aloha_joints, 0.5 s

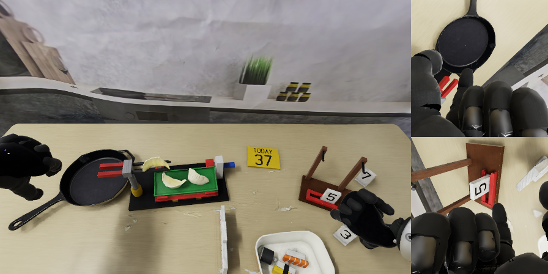R joints -124 -29 97 -114 -92 -20 3, 377 -362 98, 9 -35 -93, -92 -39 6, 48, tips -52 -134 188, -34 -192 191, -26 -129 97, -21 -133 86, 2 -125 79. L joints 95 -59 -104 -127 68 -35 -62, 413 332 222, 0 8 -100, 100 0 0, 33, tips -39 128 201, -18 166 196, -20 121 110, -9 124 99, -1 121 84. Camera 163 -12 615, 70 1 -72, 0 -100 -1
[1.653, -1.024, -1.818, -2.211, 1.190, -0.615, -1.083, 0.34, -0.039, 0.128, 0.201, -0.018, 0.166, 0.196, -0.020, 0.121, 0.110, -0.009, 0.124, 0.099, -0.001, 0.121, 0.084, -2.164, -0.504, 1.695, -1.983, -1.601, -0.346, 0.058, 0.51, -0.052, -0.134, 0.188, -0.034, -0.192, 0.191, -0.026, -0.129, 0.097, -0.021, -0.133, 0.086, 0.002, -0.125, 0.079]

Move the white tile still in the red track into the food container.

[1.653, -1.024, -1.818, -2.211, 1.190, -0.615, -1.083, 0.34, -0.039, 0.127, 0.201, -0.018, 0.166, 0.197, -0.020, 0.121, 0.110, -0.009, 0.124, 0.099, 0.000, 0.121, 0.084, -1.836, -0.690, 1.352, -2.069, -1.782, -0.277, 0.624, 0.41, -0.048, -0.137, 0.188, -0.030, -0.187, 0.189, -0.026, -0.129, 0.097, -0.021, -0.133, 0.086, 0.002, -0.125, 0.079]
